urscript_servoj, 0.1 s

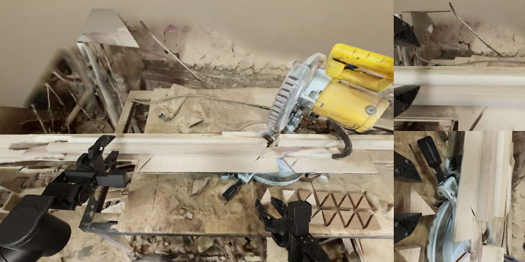R joints -2 -26 16 -139 -35 68 -6, 448 -60 91, 67 47 -57, 58 -82 0, 49. L joints 60 37 39 -148 -38 36 -23, 354 503 186, 85 33 -40, -36 -18 -92, 61. Camera 131 48 749, 57 29 -77, 45 -89 0
servoj([-0.0303, -0.4601, 0.2810, -2.4203, -0.6133, 1.1936, -0.1116]) # right
rq_move(140) # right
servoj([1.0385, 0.6463, 0.6740, -2.5843, -0.6712, 0.6353, -0.3953]) # left
rq_move(111) # left

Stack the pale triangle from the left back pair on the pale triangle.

servoj([-0.0430, -0.4498, 0.3441, -2.4549, -0.6128, 1.2190, -0.1242]) # right
rq_move(173) # right
rq_move(108) # left
